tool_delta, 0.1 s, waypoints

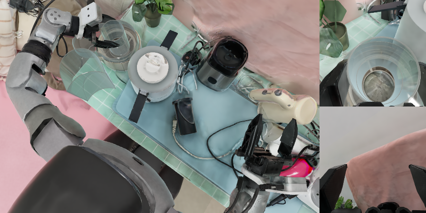R 215 419 50, 21 -39 90, 94 35 -6, 76. L -133 632 343, 84 53 7, 8 1 -100, 67. Camera 765, 0 98 19, 100 0 0

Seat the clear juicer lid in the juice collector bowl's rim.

R501501500500500500501 L496500505498499499483
